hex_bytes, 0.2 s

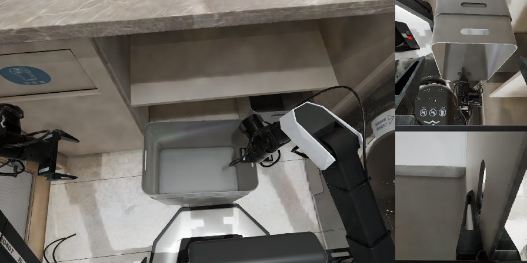R 185 885 240, -7 100 1, 100 7 4, 4. L -339 686 190, 46 89 5, -10 0 100, 100. Camera 1183, 0 93 37, 100 0 0

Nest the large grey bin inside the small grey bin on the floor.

7FB80684D800800800FFF80080080080080080000D
